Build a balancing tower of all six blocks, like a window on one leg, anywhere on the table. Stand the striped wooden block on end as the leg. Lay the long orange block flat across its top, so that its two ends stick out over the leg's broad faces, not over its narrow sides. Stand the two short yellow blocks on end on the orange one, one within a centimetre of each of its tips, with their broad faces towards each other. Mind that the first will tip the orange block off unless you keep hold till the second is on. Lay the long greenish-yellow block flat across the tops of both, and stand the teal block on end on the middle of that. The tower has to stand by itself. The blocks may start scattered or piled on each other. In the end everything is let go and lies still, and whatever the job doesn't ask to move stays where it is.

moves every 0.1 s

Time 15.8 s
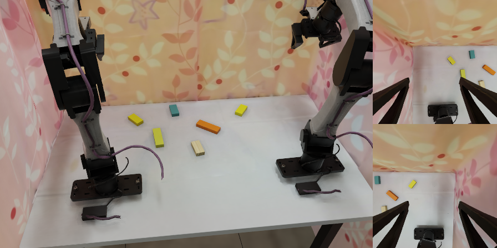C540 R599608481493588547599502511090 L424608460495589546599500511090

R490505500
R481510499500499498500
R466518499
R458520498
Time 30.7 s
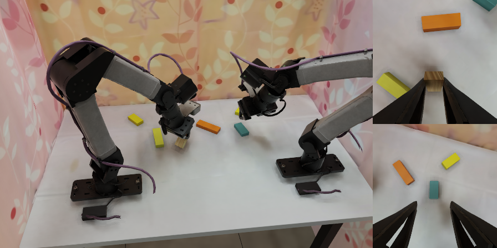C540 R554659455481586547593500537060 L499671444530590532578497437029

L519466533535540467490
L522463529532540465490
L523460525531540464490
L524459522529538465490
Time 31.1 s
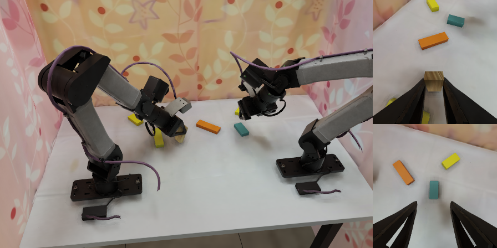C540 R554659455481586547593500537060 L498669450563571532554490416029

L522463516526536467490
L520467511523532470490
L518469509522529472490
L518474508520524476490
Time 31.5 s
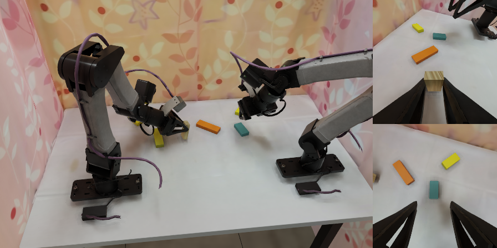C540 R554659455481586547593500537060 L501669452584551518529486405029

L518478510518520479490
L517479512517514484490
L514479514517508488490
L509478513516505491490
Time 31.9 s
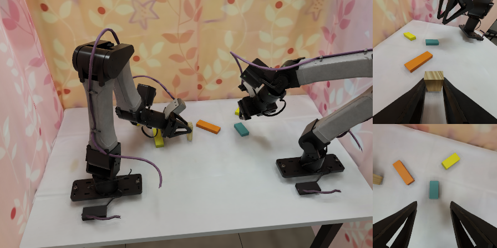C540 R554659455481586547593500537060 L504670452591540511517488402029

L507479512514503493490
L505482511511502495490
L504484509510502495490
L503485509509502496490
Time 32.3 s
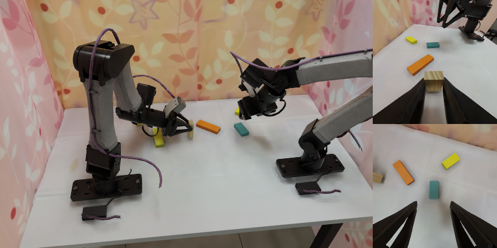C540 R554659455481586547593500537060 L505668453592538511516492402029

L503485509509502496490
L503487507507502496490
L503489506506501497490
L501493504504501498490
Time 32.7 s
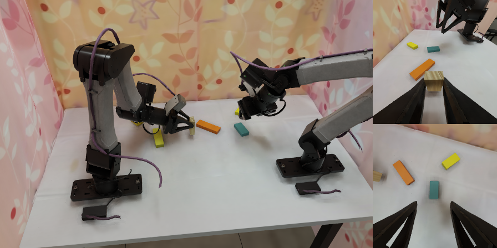C540 R554659455481586547593500537060 L506665454593534512514496401029

L500496502
L500498502
hold
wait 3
R491503502500494500500 L499502501
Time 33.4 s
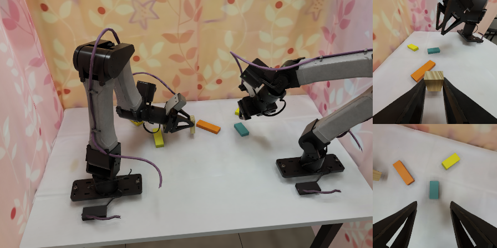C540 R554659455481586547593500537060 L506665455594533511513498401029

R482505504500488500500 L499504501
R466509506500478500500 L499507500
R454509508500470501500 L499510500
R447509510500466503500 L499513500
